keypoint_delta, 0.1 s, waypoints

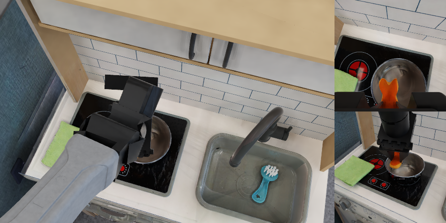R -69 676 236, 0 87 49, 100 3 -5, 19. Camera 823, 0 91 42, 100 0 0

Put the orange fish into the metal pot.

R511494505517495510504494507
